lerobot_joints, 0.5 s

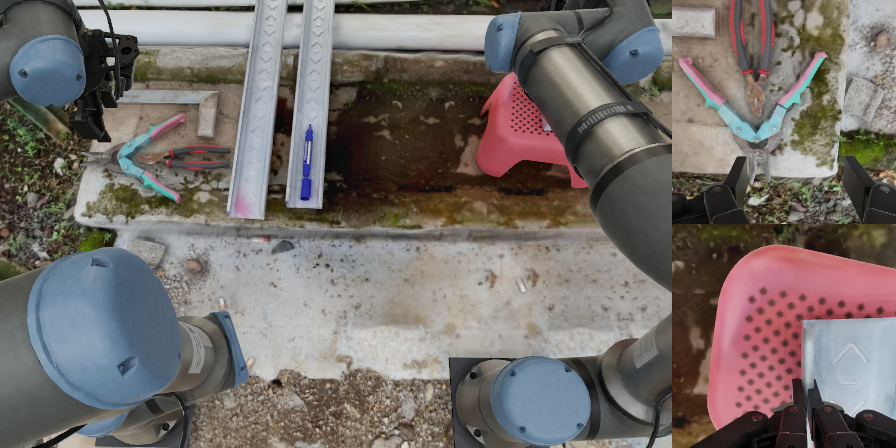R joints -86 -103 -103 -66 88 3, 545 -411 135, -4 -3 -100, 1 -100 3, 4. L joints -68 -85 -111 -77 95 108, 437 370 215, -7 6 -100, -100 -5 7, 66. Camera -34 -37 973, 36 2 -93, 2 -100 -1
{"right_j1.pos": -85.8, "right_j2.pos": -103.1, "right_j3.pos": -103.2, "right_j4.pos": -65.8, "right_j5.pos": 88.5, "right_j6.pos": 2.7, "right_grip.pos": 5, "left_j1.pos": -68.1, "left_j2.pos": -84.8, "left_j3.pos": -111.0, "left_j4.pos": -76.5, "left_j5.pos": 94.8, "left_j6.pos": 108.3, "left_grip.pos": 75}

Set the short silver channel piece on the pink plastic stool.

{"right_j1.pos": -85.7, "right_j2.pos": -103.1, "right_j3.pos": -103.5, "right_j4.pos": -65.6, "right_j5.pos": 88.5, "right_j6.pos": 2.8, "right_grip.pos": 26, "left_j1.pos": -68.1, "left_j2.pos": -84.8, "left_j3.pos": -111.0, "left_j4.pos": -76.5, "left_j5.pos": 94.8, "left_j6.pos": 108.3, "left_grip.pos": 76}
